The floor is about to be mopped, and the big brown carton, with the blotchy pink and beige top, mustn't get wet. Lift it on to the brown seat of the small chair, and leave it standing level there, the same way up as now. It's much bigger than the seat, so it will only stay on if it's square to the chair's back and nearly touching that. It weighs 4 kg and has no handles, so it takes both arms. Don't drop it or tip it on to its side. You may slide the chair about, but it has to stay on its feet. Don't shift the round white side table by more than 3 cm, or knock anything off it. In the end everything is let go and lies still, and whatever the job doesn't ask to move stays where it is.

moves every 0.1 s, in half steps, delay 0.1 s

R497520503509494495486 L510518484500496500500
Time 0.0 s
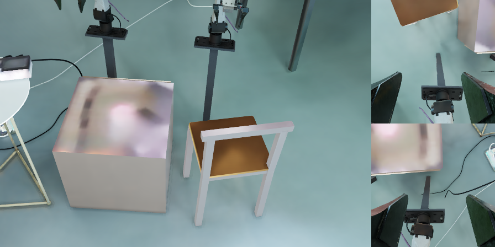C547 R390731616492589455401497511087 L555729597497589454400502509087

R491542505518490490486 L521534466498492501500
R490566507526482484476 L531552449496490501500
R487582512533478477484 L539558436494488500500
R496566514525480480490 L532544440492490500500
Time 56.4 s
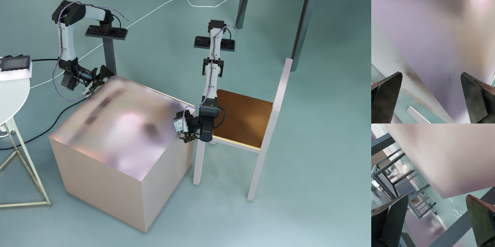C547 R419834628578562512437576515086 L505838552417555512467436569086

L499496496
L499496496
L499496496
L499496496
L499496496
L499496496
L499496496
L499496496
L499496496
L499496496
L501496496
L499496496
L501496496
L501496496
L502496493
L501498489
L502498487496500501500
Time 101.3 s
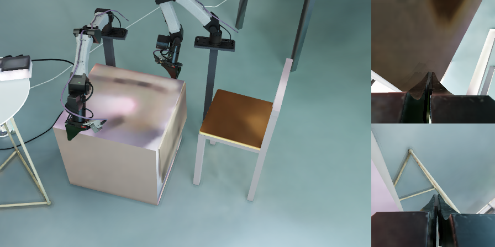C547 R390837527494586450477450416000 L500849645483586453558548566000

R501498496 L506500500
R499498496 L506500500
R499498496 L506500500
L506500500
R499498496 L506500500
R499498496 L504500501
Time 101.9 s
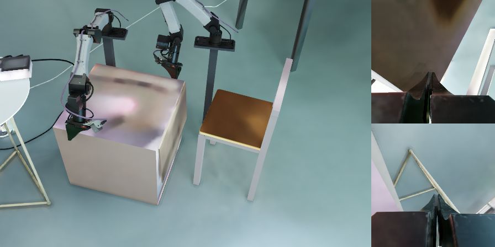C547 R390837527494586450477450416000 L500849645483586453559547566000

hold
hold
hold
hold
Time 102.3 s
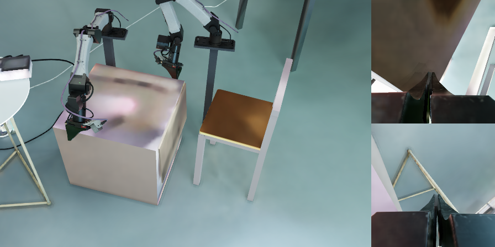C547 R390837527494586449477449417000 L501849645484587453559547566000

hold
R501514510504500501500 L495502497
R499528519510502499500 L493502492501498502500
R501538531516502499500 L492502488
R501546544525502499500 L492502488
R501542552529502498500 L490502488
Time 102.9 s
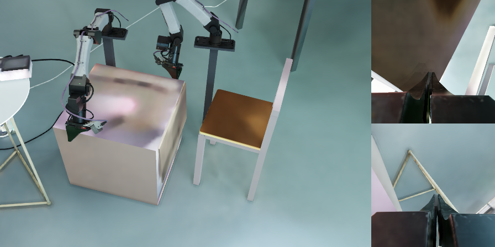C547 R390839527494587450477450416000 L502849644485587452558547567000

R502536554529502498500 L486502490
R501530552527502498500 L487502491
R502526549525502499500 L486502494501504504500
R504544570532502496500 L479496487495504506500
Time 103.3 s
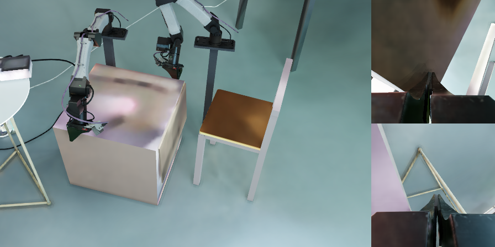C547 R390843531495590457477458412000 L502849642487587452558546567000

R508562594543504495500 L473488479488502510500
R511574614550504493500 L470482469483500512500
R514580629556506493500 L466476458477500513500
R512586651562508492500 L465468448471498515500
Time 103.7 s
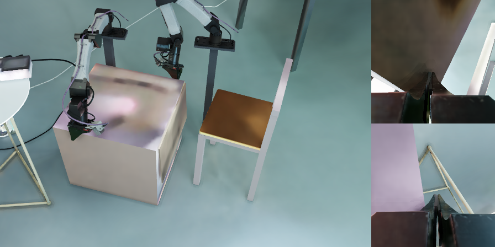C547 R391846535495593464477464410000 L502849642487587452558546567000

R511600683575510492500 L462462438465496515500
R505606703581512492500 L460458424456492520500
R503612725590516494500 L457454415448490522500
R499612730591520496500 L455454407442488524500
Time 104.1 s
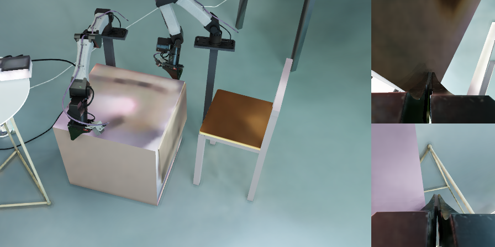C547 R390846535494593464477464410000 L503849641488586451558546567000

R497612737593524497500 L454454403439486525500
R492610741594526499500 L450454398437486527500
R486608743594528501500 L446452397435484528500
R482606750596530500500 L439452395436486530500
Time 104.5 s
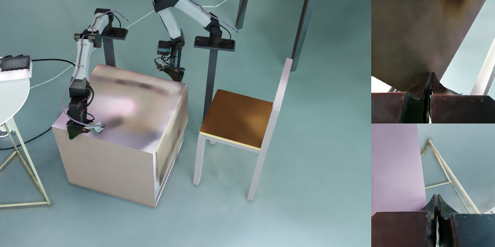C547 R388846536489593465473463411000 L506849635490581443556552565000

R479604755599532501500 L433450397438486529500
R479602761601534501500 L427450399440490531500
R482600765602534498500 L424450402443492532500
R488598769603536496500 L420450407447494533500
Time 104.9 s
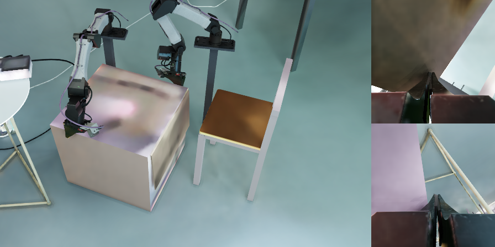C547 R382845538481592467465462415000 L509850626495573432554559560000

R493596772603536494500 L414450411452496533500
R499596772604536491500 L414450417456498534500
R507594770603534490500 L414452424459500536500
R517594762601530488500 L411452435461502537500
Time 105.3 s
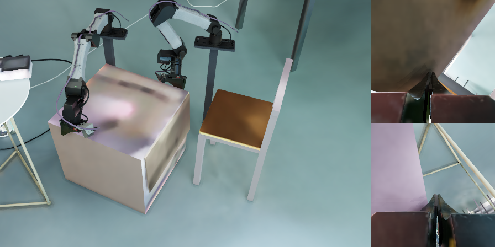C547 R378845541475592470459462417000 L510850621497568427555562556000

R525596756600526484500 L410454444465500538500
R530596752599522482500 L408454451468500539500
R532596750599522481500 L408454453469498541500
R534596749599520481500 L408456453469498541500
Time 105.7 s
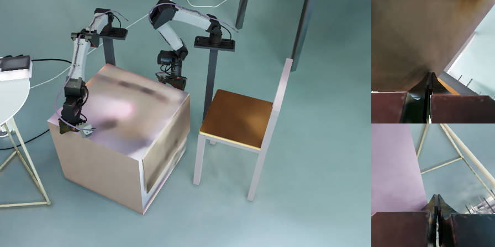C547 R376844542473592471457462418000 L510850619498567426556562554000

R534596749599520481500 L408454453469498541500
R534596749599520481500 L408456453469498541500
R534596749599520481500 L408456453469498541500
R527590753601526480500 L405456447467502541500
R521584757602530479500 L401456442462504541500
R519580762604534477500 L397454429464502546500
R516578765604536477500 L394452419468500552500
R519576762604536477500 L390448412471500555500
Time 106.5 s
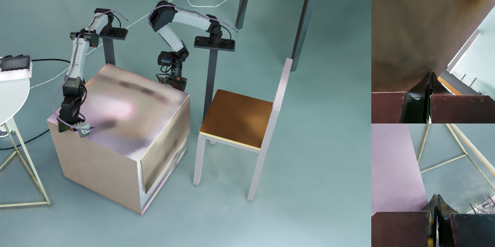C547 R374843545472593475452464420000 L510850617497564423558563551000

R522574759601534476500 L386446407471504557500
R527570755599534476500 L382444408473508556500
R530566752599532474500 L380442409475514556500
R534562757599540474500 L376438408475520556500
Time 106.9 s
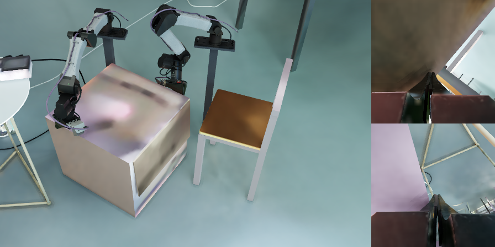C547 R369843550471594481445468423000 L511849610498563423554566552000

R536556765599546474500 L369434406475524556500
R541554772599552476500 L365428405474530554500
R544552777601556476500 L362422404472536552500
R549544771599560474500 L359414401469540551500
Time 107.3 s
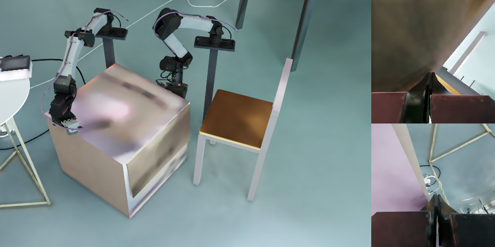C547 R365843555469594487435469431000 L511849605497566425556564553000

R552540768599562474500 L355408400467544550500
R560538766598560472500 L353402400465548548500
R566536764598560472500 L349396402464550546500
R571534756596556471500 L348392404462552547500
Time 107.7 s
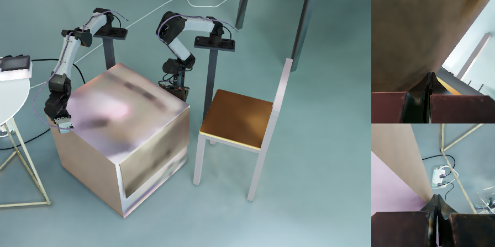C547 R360843562468595496422471445000 L512850600492569428563559550000

R576532751595554469500 L346388405460552548500
R582532736595542467500 L346386413459544552500
R585532725592532466500 L348384419458538555500
R590532713590524464500 L349384422457532557500
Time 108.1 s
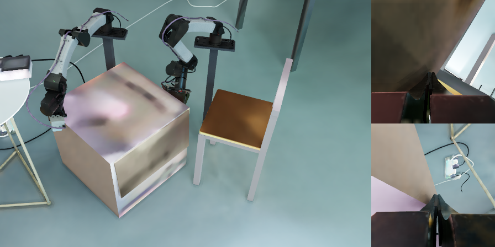C547 R358843568468595503413472459000 L512851597489572431569555546000

R590532707590520464500 L350384424457530559500
R592534706589518463500 L350384424457530559500
R591534704589518463500 L350384424458530561500
R591534704587518463500 L350384424458530561500
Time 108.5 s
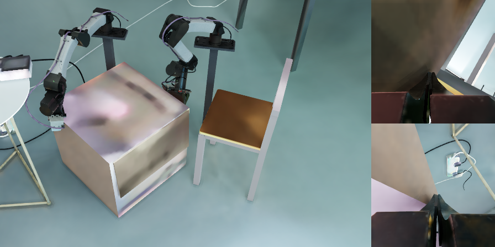C547 R358842569467594504413472460000 L512851596488572431571555545000

R591534704587518463500 L350384424458528561500
R593534704587518463500 L350384424458528561500
R593534702586518461500 L350384424458528561500
R589534705585516464500 L380406442466522548500
R587532705586514466500 L412430458476518537500
R585530704582514469500 L437450471483512526500
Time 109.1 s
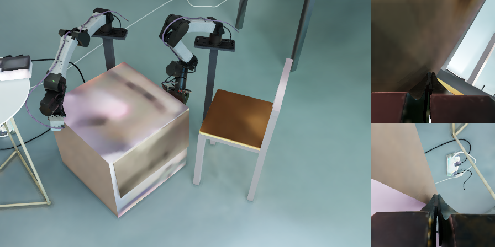C547 R358842570467594505413472460000 L512851596488572431571555545000

R584528700581512469500 L464470484490508516500
R584526688576512469500 L484484496495502510500
R582522674570512470500 L505498509499500502500
R582520665566510470500 L505496509506500519500
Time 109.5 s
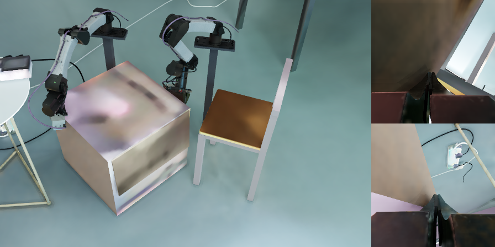C547 R357844576464593512414472458000 L513851597488572432572554545000

R583516663564510470500 L508494512512500534500
R582516659564510470500 L502492512525502561500
R580514653562508471500 L488486502532502584500
R581514651560508471500 L467480493538504605500
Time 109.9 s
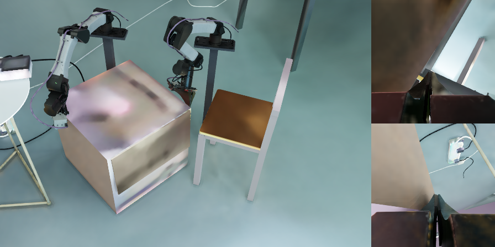C547 R357844580463591516414472457000 L521852602485579441565553554000

R581512649558508472500 L446472487540508618500
R579510650558508472500 L428464482538514624500
R578510648559506474500 L418456479536518627500
R577508644559506474500 L417456481535520621500
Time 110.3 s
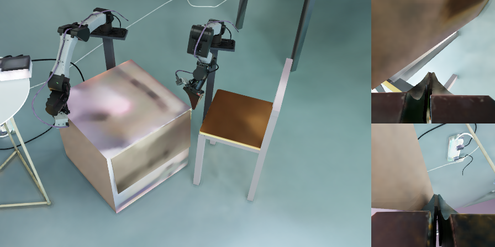C547 R357844583461590517415472456000 L524854601453576456530561573000

R576508642557506474500 L422458492539522614500
R576508642556506472500 L433462508535522594500
R575508642556506472500 L444468523532520578500
R575508638556508472500 L454478535525518555500
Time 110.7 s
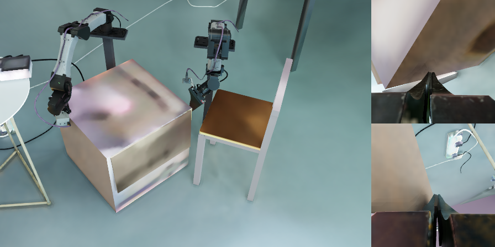C547 R358844585458589519416470454000 L519850594422552465503559581000

R575508632554508471500 L462486534518516538500
R575508630554510471500 L471488528510514526500
R575508630553510469500 L477488520506510519500
R575508630553510469500 L482490516503508518500
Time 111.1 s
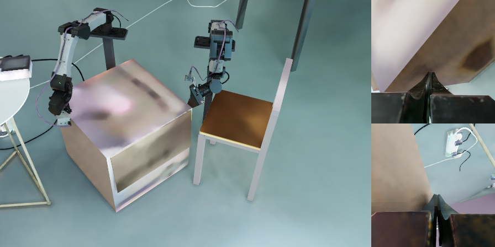C547 R358844586458589519417470453000 L516849598414543472498552585000

R575508630553510469500 L483492513503508516500
R575508630553510469500 L486492508500508513500
R575508630553510469500 L489490503498506509500
R575508630553510469500 L494492500498504507500
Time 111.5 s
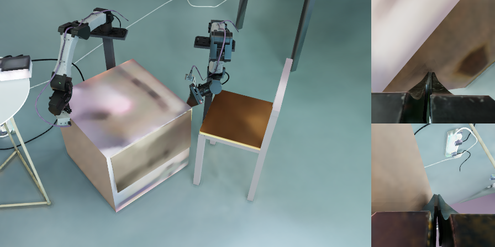C547 R358844586458589519417470453000 L515849599412540475498550587000

R575508630553510469500 L496494501
R575508630553510469500
R575508630553510469500
R575508630553510469500
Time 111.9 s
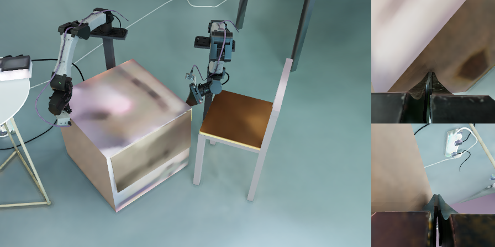C547 R358844586458589519417470453000 L514848600410537476498550586000

R575508630553510469500
R575508630553510469500
R575508630553510469500
R575508630553510469500
R575508630553510469500 L501500496
R575508630553510469500 L501500496
R575508630553510469500
R558506602543508477500 L501500498509496503500
R544504575532506482500 L501500498519494507500
R532504557525504486500 L499500498524492511500
R519502534516502491500 L498498499529494512500
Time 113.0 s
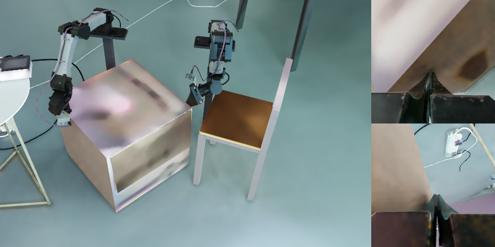C547 R358844586458589519417470453000 L514848599410537476496548588000

R504500513509500495500 L494496500527494515500
R489500493504500499500 L494494500525496513500
R485458492504502499500 L493488490514498512500
R485414500506504498500 L494482479505500511500
